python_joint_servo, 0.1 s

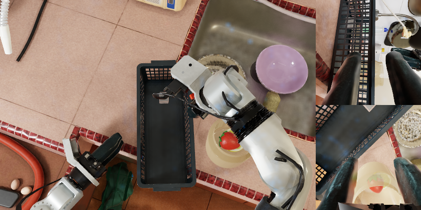R joints -113 -41 93 30 82 75 34, 340 -81 156, 17 14 -97, 74 -68 3, 40. L joints 5 24 7 -5 -112 49 -4, 275 99 74, 74 -67 -2, 1 -1 100, 28. Camera 76 5 922, 32 1 -95, 2 -100 0
right.servo_j([-1.966, -0.714, 1.621, 0.517, 1.430, 1.314, 0.596])
right.gripper.move(0.040)
left.servo_j([0.092, 0.413, 0.114, -0.083, -1.954, 0.852, -0.077])
left.gripper.move(0.028)

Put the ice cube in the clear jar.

right.servo_j([-1.919, -0.596, 1.587, 0.695, 1.643, 1.263, 0.351])
right.gripper.move(0.039)
